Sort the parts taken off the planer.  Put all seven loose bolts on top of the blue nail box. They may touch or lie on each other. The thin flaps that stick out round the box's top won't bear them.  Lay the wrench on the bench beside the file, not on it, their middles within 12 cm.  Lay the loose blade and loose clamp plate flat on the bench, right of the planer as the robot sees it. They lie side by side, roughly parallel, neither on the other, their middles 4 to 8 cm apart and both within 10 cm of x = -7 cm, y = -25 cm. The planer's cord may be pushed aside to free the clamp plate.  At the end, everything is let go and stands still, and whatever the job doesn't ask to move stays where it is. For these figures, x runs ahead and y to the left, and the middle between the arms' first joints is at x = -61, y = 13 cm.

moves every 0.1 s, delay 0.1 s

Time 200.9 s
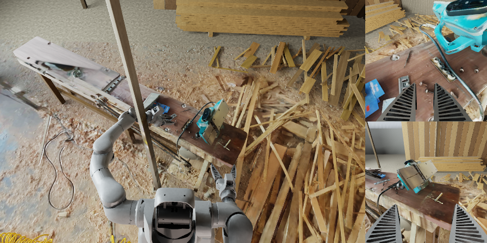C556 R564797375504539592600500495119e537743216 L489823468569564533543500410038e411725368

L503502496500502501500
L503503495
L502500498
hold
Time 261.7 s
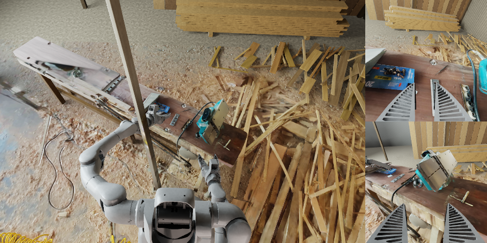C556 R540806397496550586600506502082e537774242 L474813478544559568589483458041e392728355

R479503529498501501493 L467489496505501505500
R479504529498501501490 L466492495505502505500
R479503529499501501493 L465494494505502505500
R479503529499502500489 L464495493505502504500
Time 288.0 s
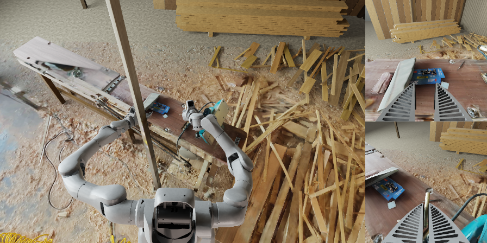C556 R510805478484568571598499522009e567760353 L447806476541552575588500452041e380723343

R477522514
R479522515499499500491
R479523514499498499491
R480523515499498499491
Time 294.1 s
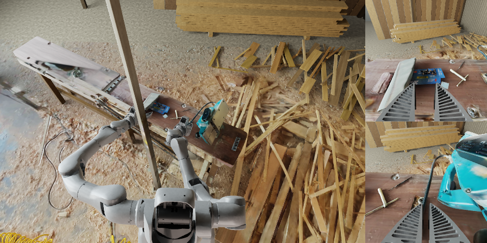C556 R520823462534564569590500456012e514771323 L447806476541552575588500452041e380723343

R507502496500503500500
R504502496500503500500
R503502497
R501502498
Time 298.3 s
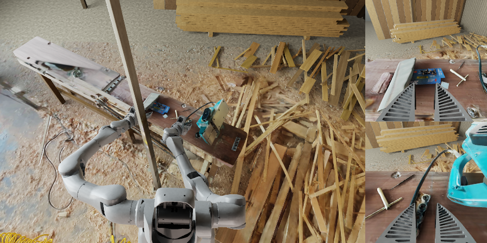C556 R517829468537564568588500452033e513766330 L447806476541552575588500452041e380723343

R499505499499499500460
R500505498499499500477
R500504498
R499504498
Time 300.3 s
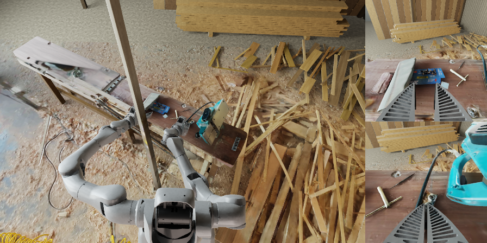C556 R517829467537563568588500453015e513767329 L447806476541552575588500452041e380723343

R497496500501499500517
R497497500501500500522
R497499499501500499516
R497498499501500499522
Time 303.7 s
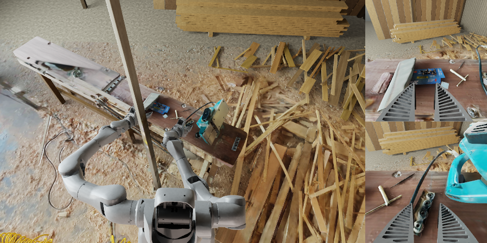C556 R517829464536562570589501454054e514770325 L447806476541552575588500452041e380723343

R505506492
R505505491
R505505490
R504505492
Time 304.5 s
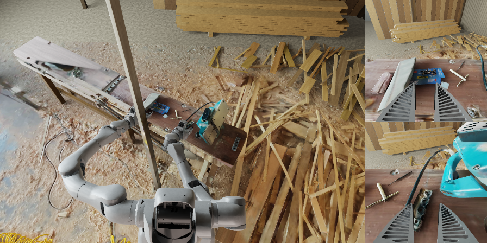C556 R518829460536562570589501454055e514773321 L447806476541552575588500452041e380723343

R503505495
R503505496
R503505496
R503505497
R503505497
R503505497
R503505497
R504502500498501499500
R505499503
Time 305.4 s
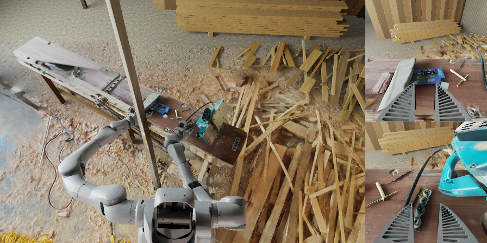C556 R518829460536562570588501453055e514773321 L447806476541552575588500452041e380723343

R507499509498503500500
R508500514499504500500
R506500516500504499494
R505500515500504499494
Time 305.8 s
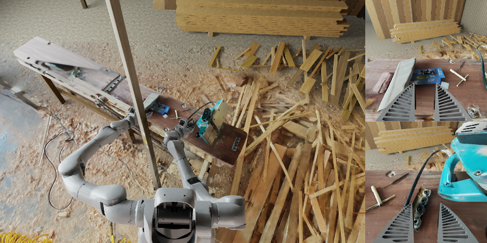C556 R520829464540562568587499450053e513770325 L447806476541552575588500452041e380723343

R500500500500500500500
R500500500500500500500
R503508495
R501501496
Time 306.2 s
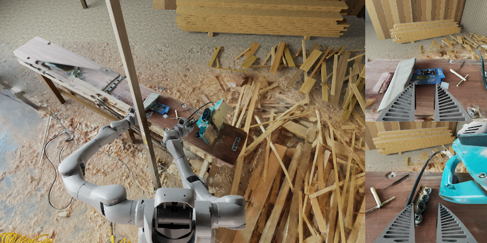C556 R520829464540562568586499450049e512768326 L447806476541552575588500452041e380723343

R501501496
R502502498
R502502499
R502502499
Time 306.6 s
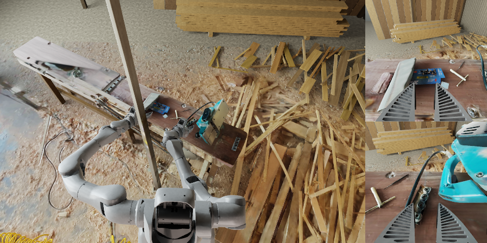C556 R520829463540562568586499450049e512768326 L447806476541552575588500452041e380723343

R502498499
R502493499
R502494501
R502497503
R503500508500502500490
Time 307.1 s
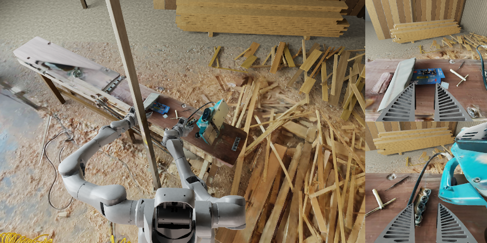C556 R520827464540562568587499450046e512767327 L447806476541552575588500452041e380723343

R503500512500503500490
R504500514500503501490
R506499515501503501495
R505500513501503501500
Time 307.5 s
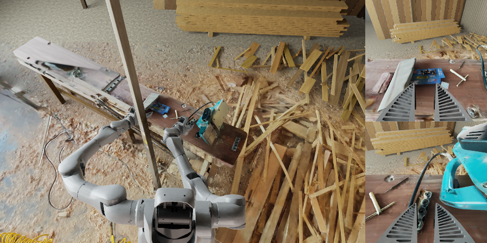C556 R522828468542562567585499447034e512765331 L447806476541552575588500452041e380723343

R504501511
R500501509
R498501507
R497500506500501501510
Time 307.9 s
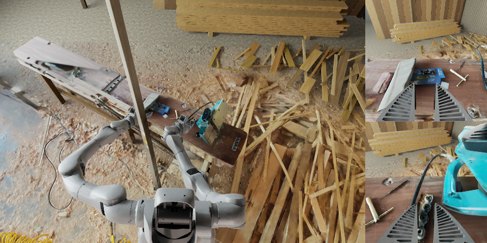C556 R522829471543561566584499446034e512762335 L447806476541552575588500452041e380723343

R496499506501501501510
R497499504501500500512
R499498502500500500508
R499501502
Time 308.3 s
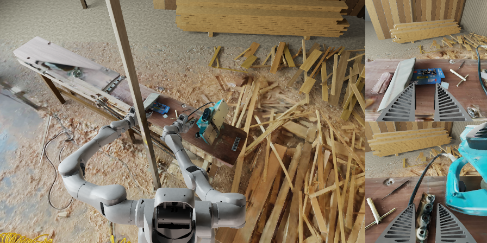C556 R521829472543561566584499446048e512760337 L447806476541552575588500452041e380723343

R500504501
R500503501
R500503501
R500505501e505503502
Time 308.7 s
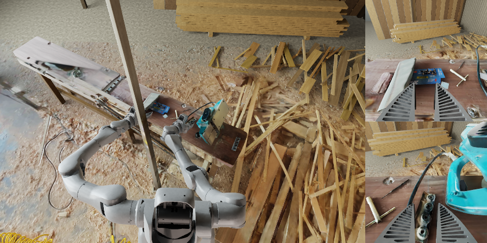C556 R521831472543561566584499446048e513760337 L447806476541552575588500452041e380723343

R500503501e505503502
R504500502
R503500501
R502500501
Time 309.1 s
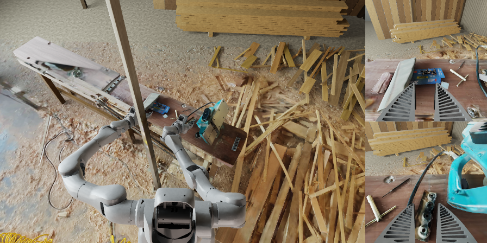C556 R521831472543561566584499446048e514760338 L447806476541552575588500452041e380723343

R502500501
R502500501
R502500501
R502500501
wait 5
R500500500500500500460
R500500500500500500460
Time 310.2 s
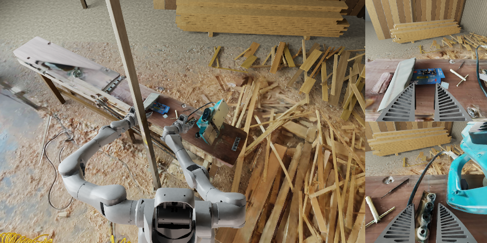C556 R521831473543561566584500446034e514760338 L447806476541552575588500452041e380723343

R500500500500500500466
R500501499500500500467
R500501499500500500467
hold
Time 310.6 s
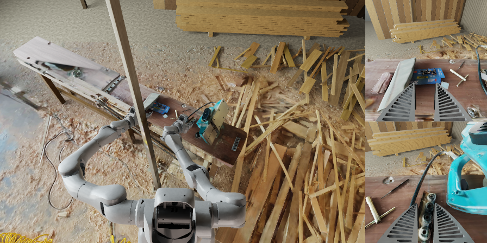C556 R521831473543561566584500446033e514761337 L447806476541552575588500452041e380723343

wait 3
R499496493500498500490
R498491486501497500490
R498490480501496499490
R496491477500495499490
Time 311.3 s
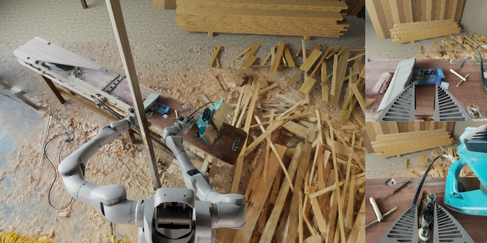C556 R521827469541560569586501449033e514766331 L447806476541552575588500452041e380723343

R496487480501495499490
R497486482501495499490
R498484484501495499490
R499482486501496499490
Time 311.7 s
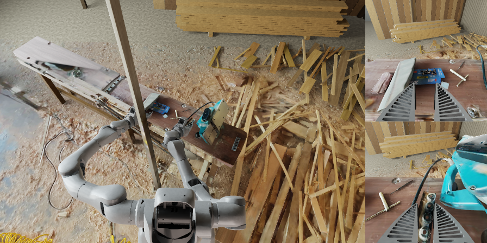C556 R519820462536559573589501455033e514773322 L447806476541552575588500452041e380723343

R499490491
R500497496
hold
hold
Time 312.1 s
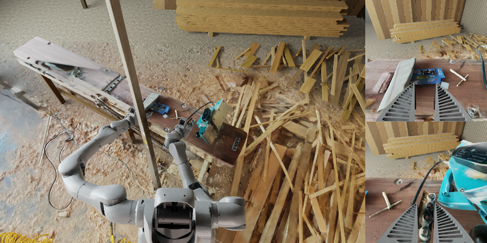C556 R519818460535558573590501456033e515775318 L447806476541552575588500452041e380723343

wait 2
R501487499502498499490
R503475498503497499490
R508460497506495499490
R510451495509493499490
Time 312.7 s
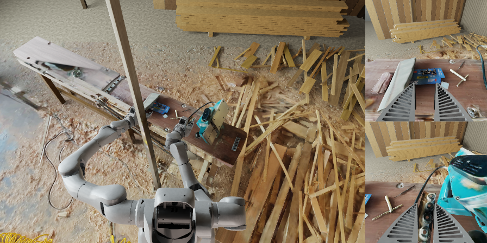C556 R520805459532552579592502462033e517777314 L447806476541552575588500452041e380723343

R514449492509492499490e509512480
R518450490508492499490e508510483
R524455487506493500490
R530457487505493499490
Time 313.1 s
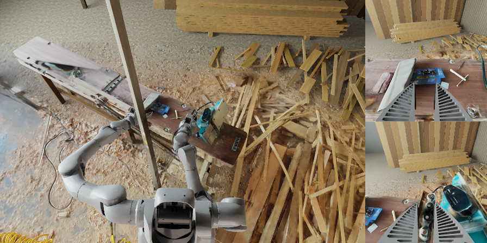C556 R526787456524544587596504472033e521781310 L447806476541552575588500452041e380723343

R531468487503494498490
R530476488502496498490
R531485489501497499490
R532489489500497499490
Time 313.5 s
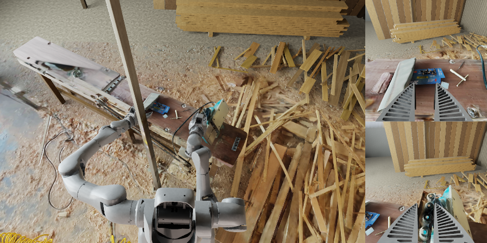C556 R538776451519540590597503478033e528785310 L447806476541552575588500452041e380723343

R532497489499498498490
R532502490498499498490
R531509491
R535512492498501498490
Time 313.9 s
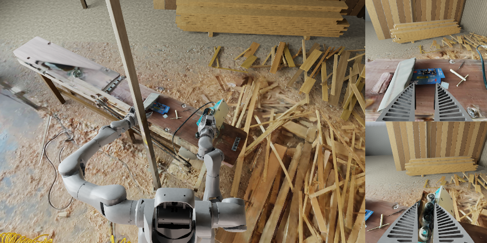C556 R553777446518542589598501480032e538788310 L447806476541552575588500452041e380723343

R530518493497500499490e526506496
R531520494497501499490
R528523495497501500490
R525525495497501501490
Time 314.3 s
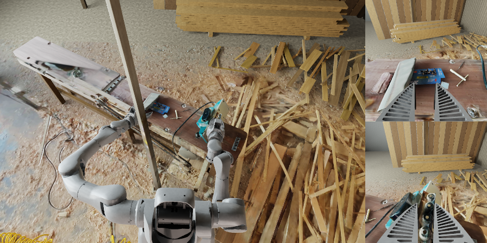C556 R563784443519545587598500479032e546790308 L447806476541552575588500452041e380723343

R524527495497502501490
R523528495496502501490
R522529495496501501490
R521529495496501501490e523502487
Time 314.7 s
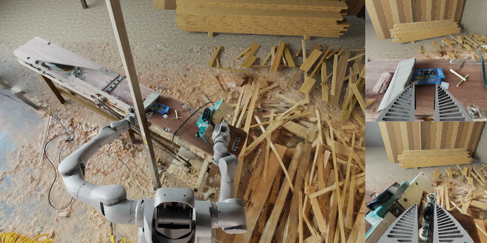C556 R572795441520550584597500477032e552791303 L447806476541552575588500452041e380723343

R520531495496501501490e524502487
R523531495496502500490
R519532494496501501490
R518532494496501501490
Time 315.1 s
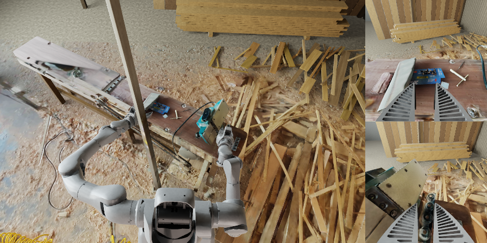C556 R580809438520555581597500476032e560791298 L447806476541552575588500452041e380723343

R518533494495501501490
R516532494495501501490e519498492
R511519497e517498494
R509516498
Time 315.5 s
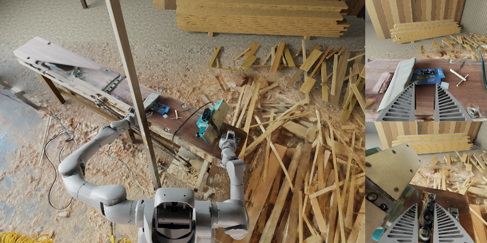C556 R585819436520559578597500475032e564791295 L447806476541552575588500452041e380723343

R504518498499500500490
R505519497498501500490
R505515499
R502508500e508499498
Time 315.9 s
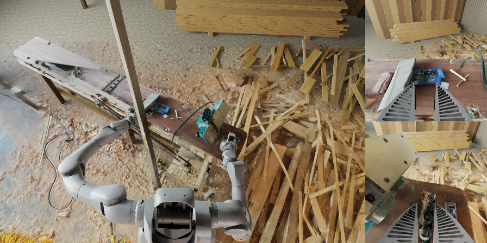C556 R586825435521561577597499474032e566791293 L447806476541552575588500452041e380723343

R501507500e509498498
R501507500
R500508500
R500506500499500501490
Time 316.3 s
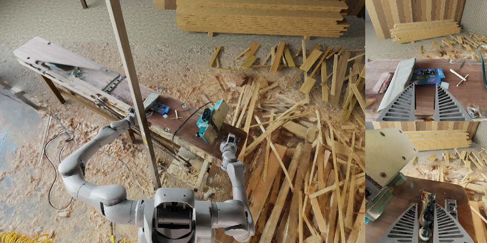C556 R586828435521561577597499474032e568791291 L447806476541552575588500452041e380723343

R501506500
R501505501
R501503502
R501503502
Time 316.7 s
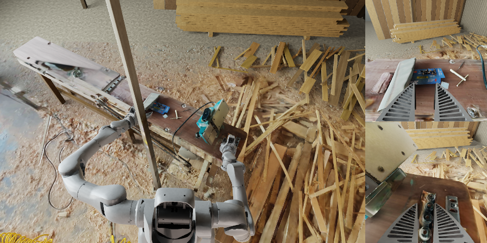C556 R587830435521562576597500474032e568791291 L447806476541552575588500452041e380723343

R500502501
hold
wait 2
R500500501501500500516
R500500501501500500516
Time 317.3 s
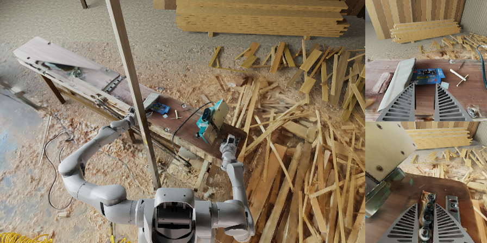C556 R587830435521561576597500474038e568791291 L447806476541552575588500452041e380723343

R500501500500500500515
hold
hold
hold
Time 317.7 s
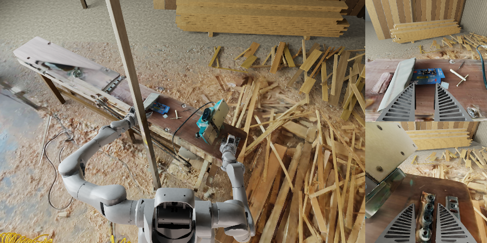C556 R587831435521561576597500474046e568791291 L447806476541552575588500452041e380723343

hold
R500489499
R500477498
R498460492
R495453484
R493460480
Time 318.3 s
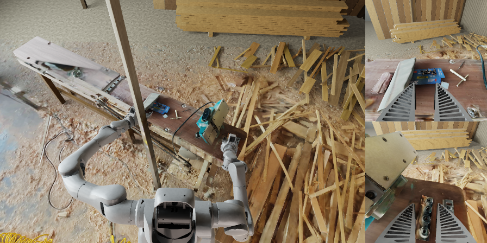C556 R586818431521562576597499474046e566791293 L447806476541552575588500452041e380723343

R493470479
R496485487e498500497
R498496495e504500498
R502500499
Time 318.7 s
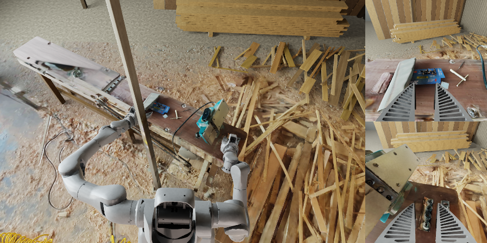C556 R584811426521561576597499474046e563791293 L447806476541552575588500452041e380723343

hold
hold
hold
hold
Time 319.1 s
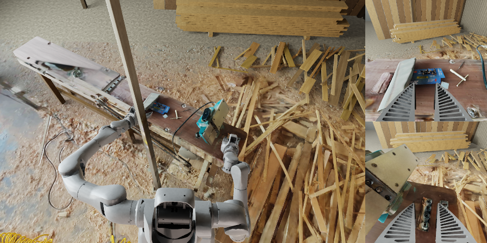C556 R584811426521561576597500474046e564791293 L447806476541552575588500452041e380723343

hold
hold
hold
hold
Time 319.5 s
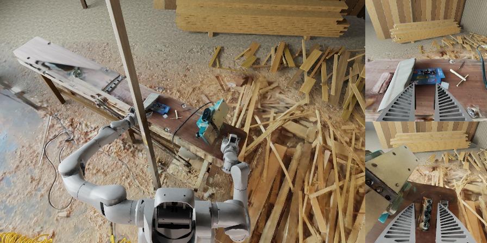C556 R584811426521561576597500474046e564791293 L447806476541552575588500452041e380723343

hold
hold
hold
hold
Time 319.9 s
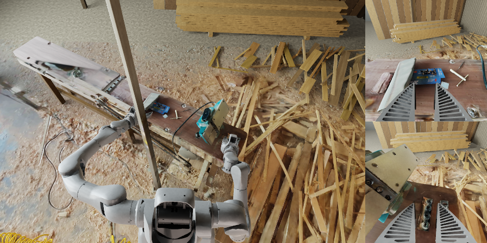C556 R584811426521561576597500474046e564791293 L447806476541552575588500452041e380723343

hold
hold
hold
hold
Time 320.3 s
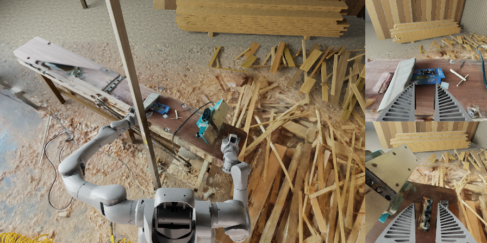C556 R584811426521561576597500474046e564791293 L447806476541552575588500452041e380723343

done
